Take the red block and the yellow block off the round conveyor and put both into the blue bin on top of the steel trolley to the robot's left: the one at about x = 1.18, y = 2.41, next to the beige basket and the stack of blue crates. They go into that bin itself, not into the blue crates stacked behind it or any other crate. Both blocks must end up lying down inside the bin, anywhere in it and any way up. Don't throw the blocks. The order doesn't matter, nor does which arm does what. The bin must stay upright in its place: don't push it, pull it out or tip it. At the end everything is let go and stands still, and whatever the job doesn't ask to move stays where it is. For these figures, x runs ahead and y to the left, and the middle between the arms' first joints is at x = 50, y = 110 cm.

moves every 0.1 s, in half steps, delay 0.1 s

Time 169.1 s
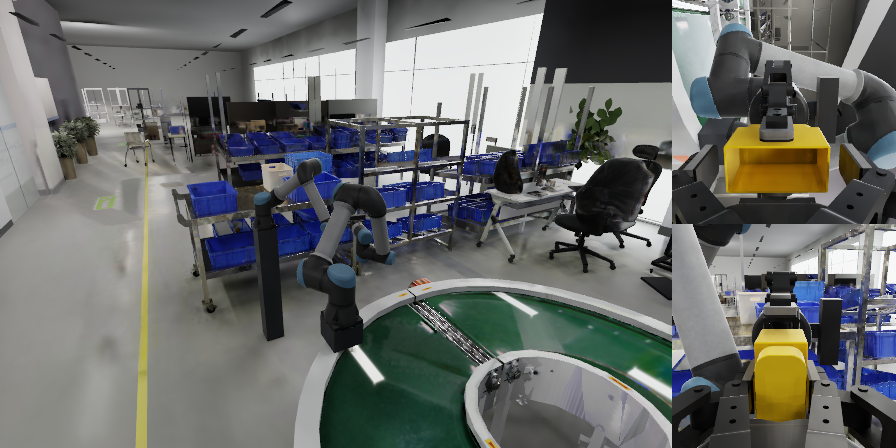C522 R522693740472500596596500528030 L523692736528500404500400500085

L504500495
L503502497
L503502499502500501460
L502502501502500501460
L502502501502500501460
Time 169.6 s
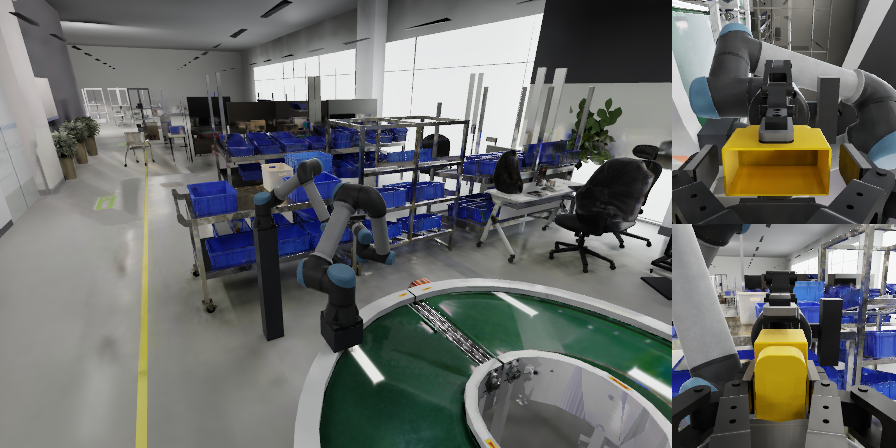C522 R522693740472500596596500528030 L523692736528500404500400500085

hold
L499498502500500500460
L499498502500500500460
L499498502500500500460
L499498502500500500460
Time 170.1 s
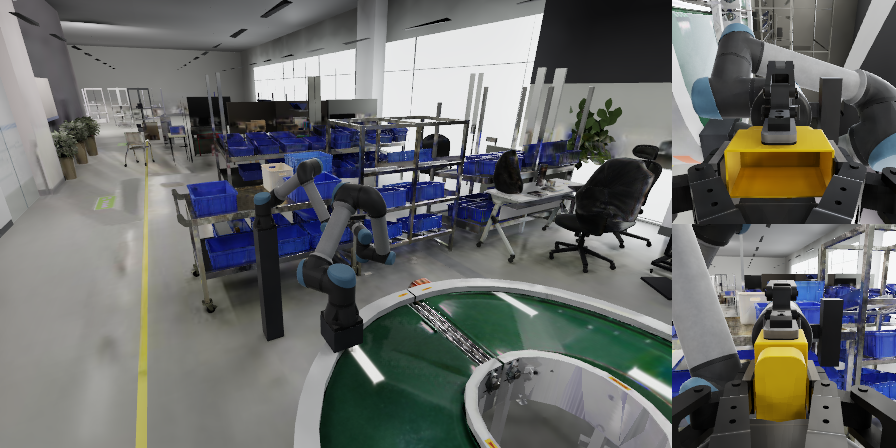C522 R522693740472500596596500528030 L524693736528500404500400500060

hold
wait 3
R500500500500500500524
R500500500500500500524
R500500500500500500524
R500500500500500500524
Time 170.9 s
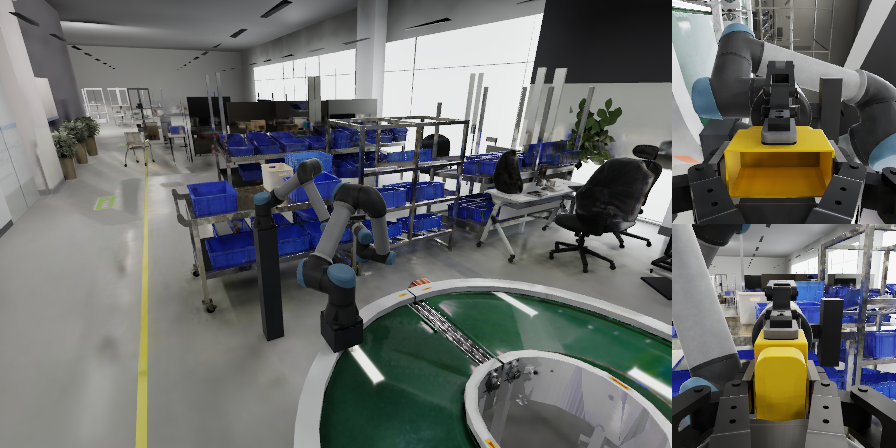C522 R522693740472500596596500528031 L524693736528501404500400500060

R500500500500500500523
R500500500500500500508
hold
hold
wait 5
R515484482500500500531 L496484524
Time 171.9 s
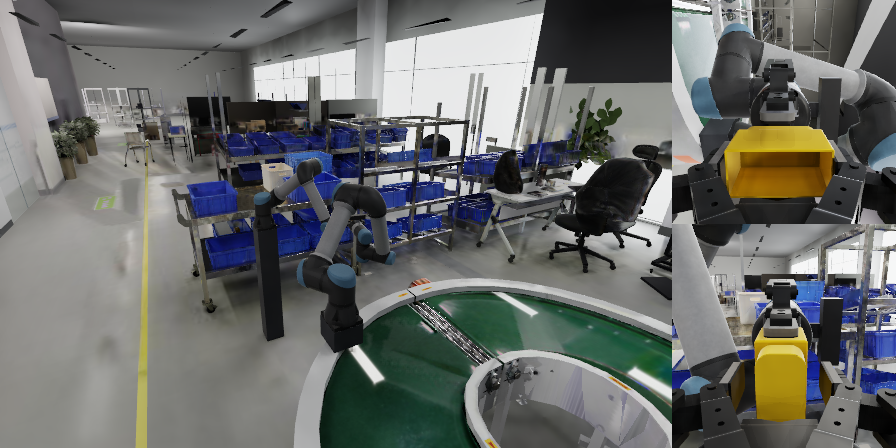C522 R522693740472500596596500528054 L523692736528500404500400500060

R529470465500500500531 L492468548
R553444436496504505531 L486444586508496501490
R574426413491510508531 L482426616516492501490
R588410397483520513523 L479414638528486503490
R596402385477528520508 L476406652539482505490
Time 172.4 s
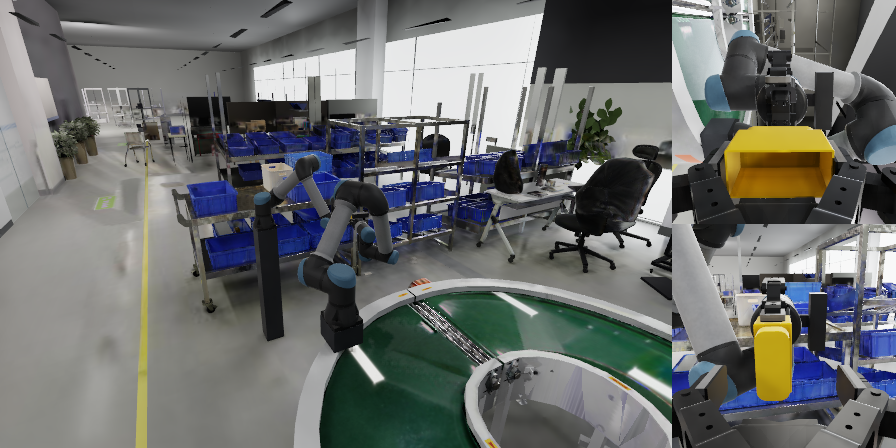C522 R529686732474502597597502526085 L522685747530504405501400496060

R573424409480524516500 L479428619533486503490
R574424405478528520500 L477428623537484504490
R577422404476530521500 L476426627541482503490
R586414394473534523500 L475418642545480505490
R594408384470536526500 L473410654551478505490
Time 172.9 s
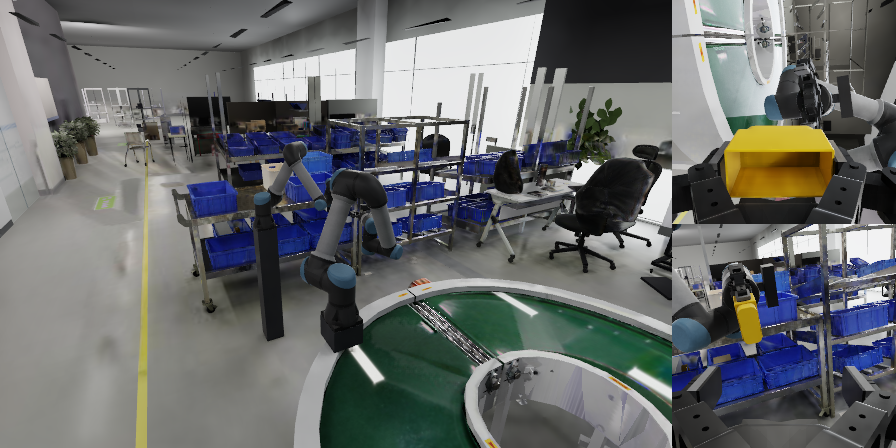C522 R541673717488512599598514510085 L519672766538523411504403476060

R573430409477528520500 L478430621540482505490
R574428405477530520500 L477430625541482503490
R578426402474530521500 L475426629543480504490
R587416392471534522500 L475418643547478505490
R595408382468538525500 L473410655551478505490
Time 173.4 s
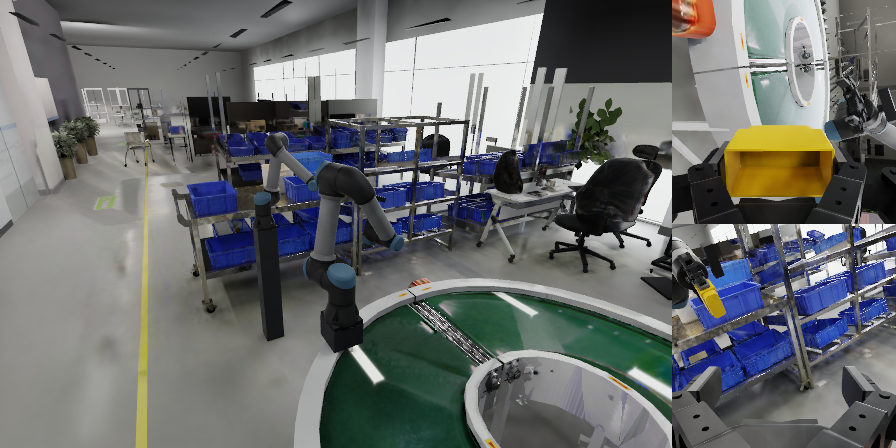C522 R554660702502524597596525492085 L516660787547543423509411455060

R572430406477530520500 L477430623540482505490
R573428404477528518500 L477426625539484505490
R574426400479526518500 L477420630535484503490
R560440421485520514500 L482436602527488503490
R543456443489514509500 L488452574518492502490
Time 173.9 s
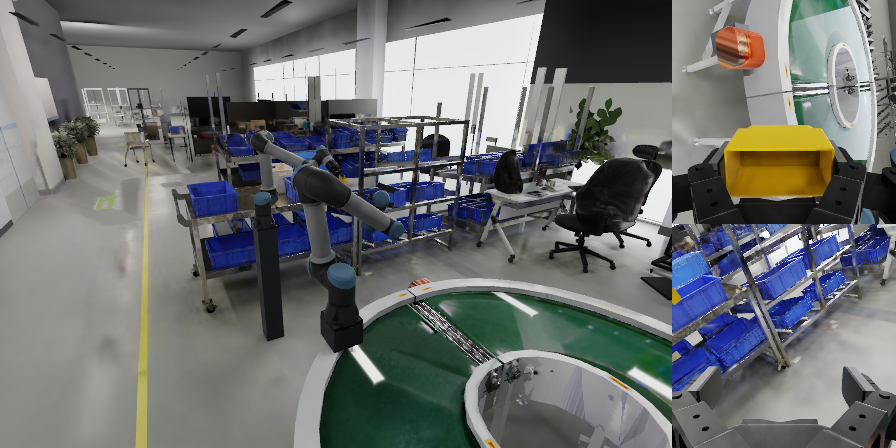C522 R566648687514537592591533473085 L513648807552559438516422439060

R524474466494508504500 L493472544510496501490
R512486483 L497486522506498500490
R507494492 L501492511
R503496497 L503496505
L502498501
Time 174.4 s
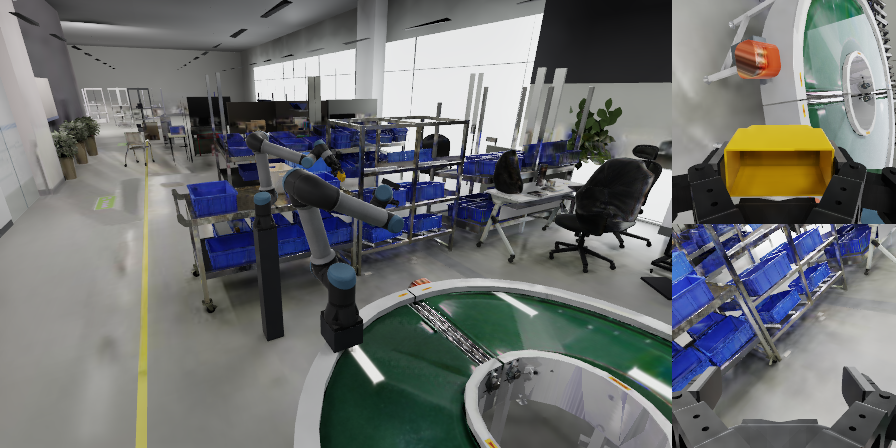C522 R569645683516540590589534469085 L511645812553562442518425436060

L502498501
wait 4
L506502508
L521504537506496500490
L544506582513492498490
L568510643523486499490
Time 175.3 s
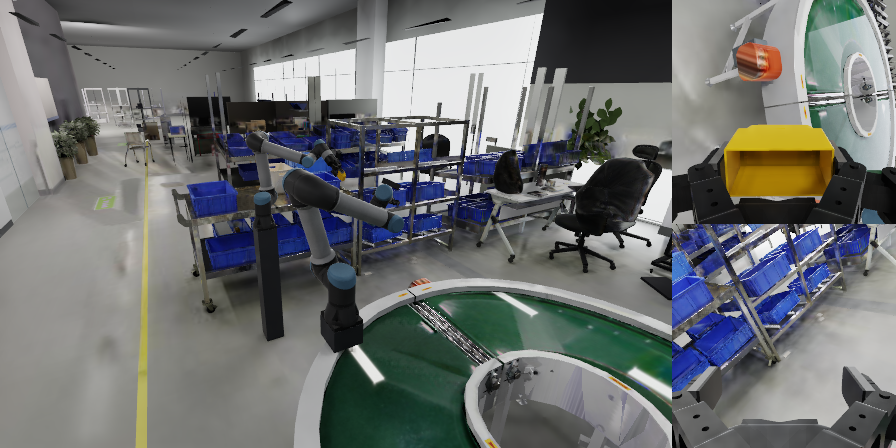C522 R569645683516540590589534469085 L513644815554563444518426435060

L585516710534482501490
L591522780543478504490
L570520737536482506490
L559524788541482510490
L536520717531486508490
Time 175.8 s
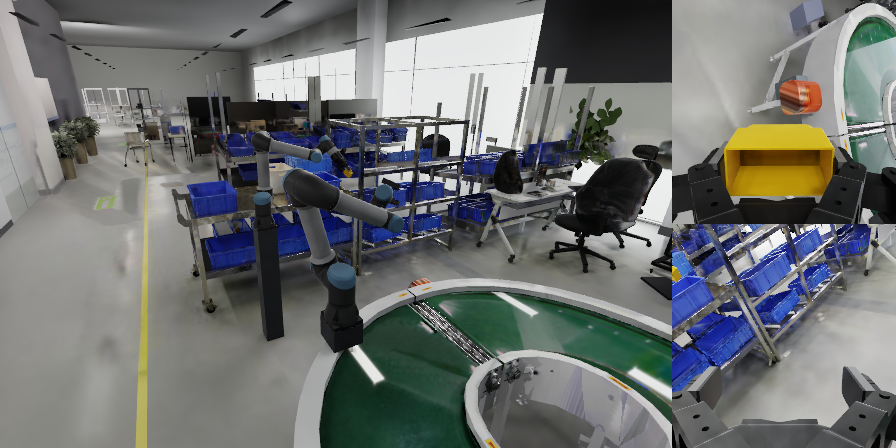C522 R569645683516540590589534469085 L525646847558572461525439425060

L523528782538484513490
L510524719528488512490
L488532798536486518490
L483528733526490515490
L449538812535488522490
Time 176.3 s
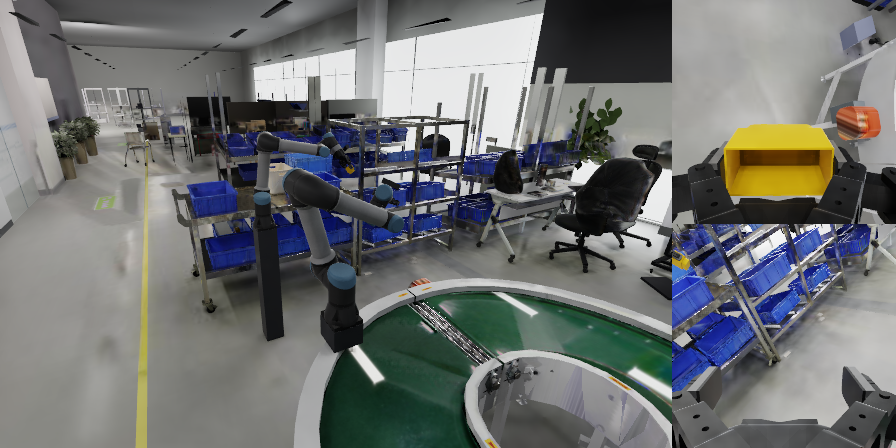C522 R569645683516540590589534469085 L528650886555581479534455417060

L453532744525492519490
L408542817531490527490
L421534746522494522490
L365544811526494530490
L388536739519496525490
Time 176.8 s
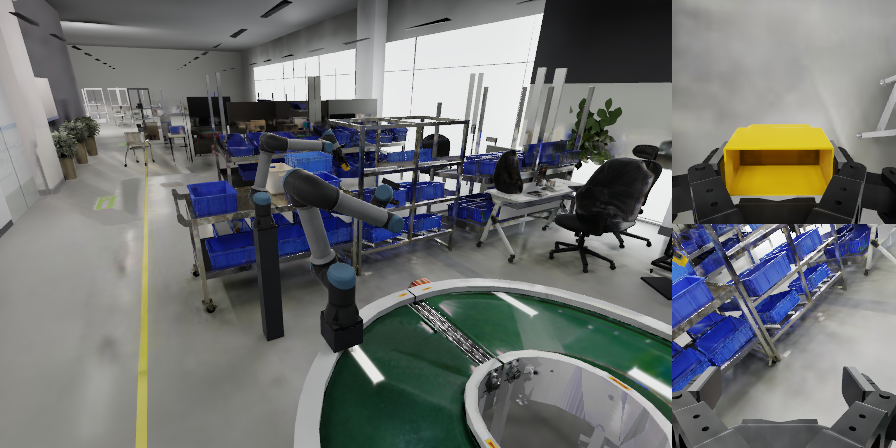C522 R569645683516540590589534469085 L518654927546588494542472414060

L326548796520496534490
L359538725514496526490
L294548772514498534490
L333538705510498527490
L271548741507500534490
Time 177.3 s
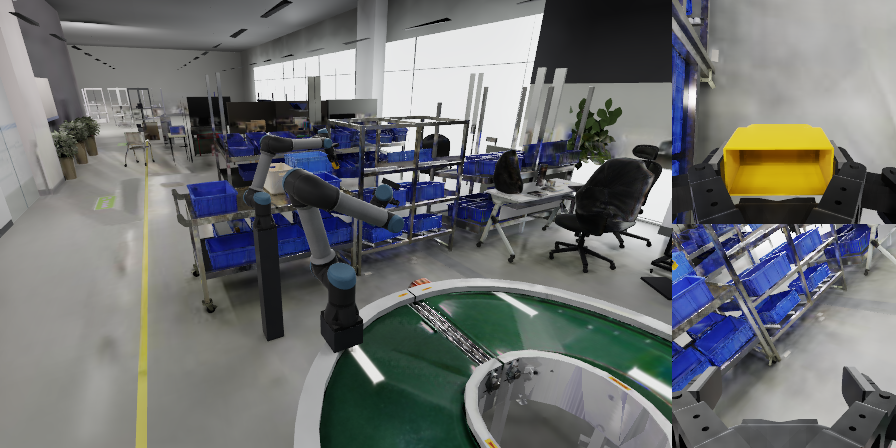C522 R569645683516540590589534469085 L494660967532595503547487413060

L317540679506500527490
L258548703504500533490
L310538649500500525490
L256546665499502529490
L312536620497502522490
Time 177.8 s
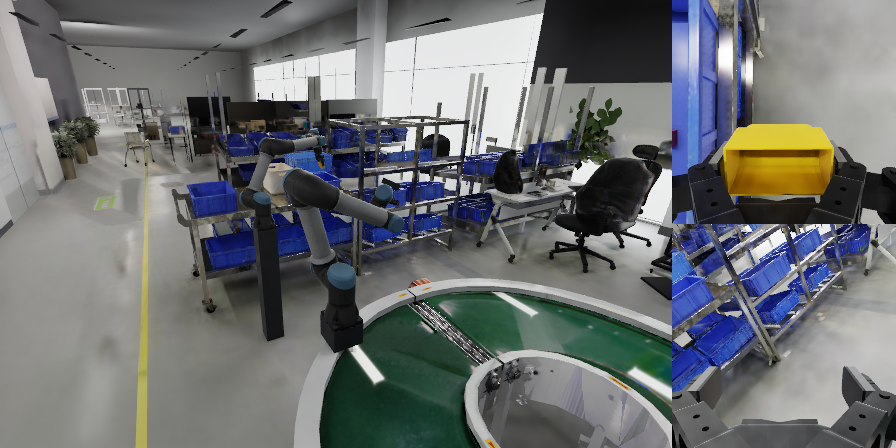C522 R569645683516540590589534469085 L463665995518598506548497412060

L269542629495502526490
L323532594495502520490
L292536597493502521490
L282538589491504520490
L286536578489504520490
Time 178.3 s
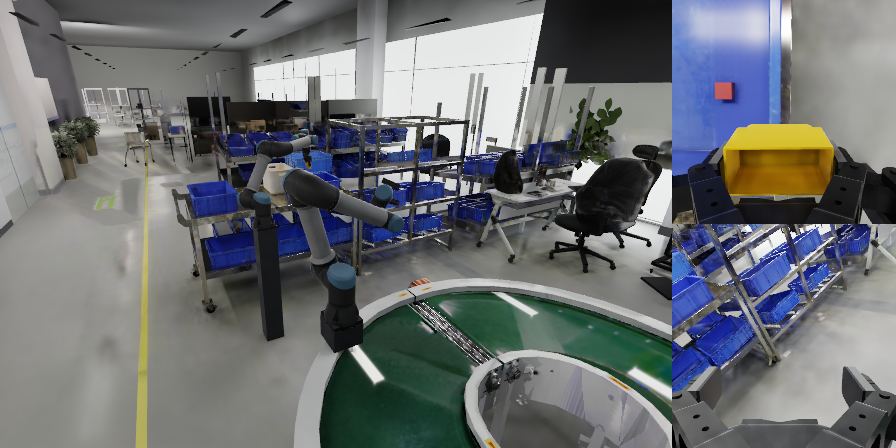C522 R569645683516540590589534469085 L432670999507600504547500412060

L321532560490504516490
L377524539494502511490
L425516521496500507490
L461512510
L482510504
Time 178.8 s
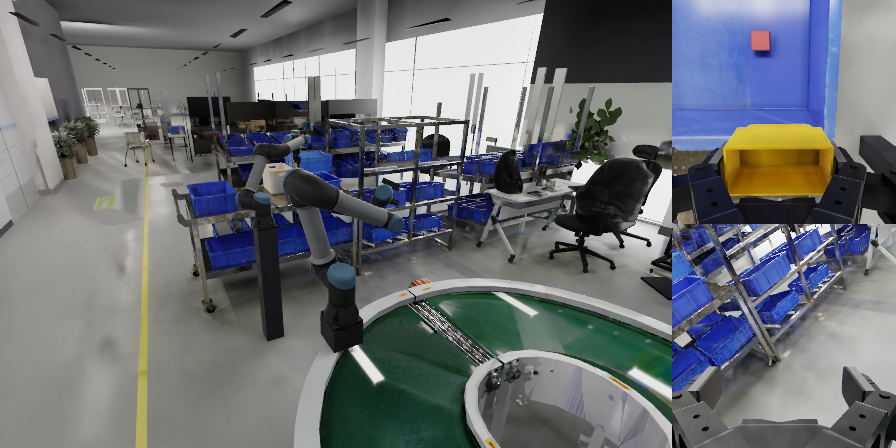C522 R569645683516540590589534469085 L411673999500600501546500411060

L490508503
L496508501
L497506501
L498504499
hold
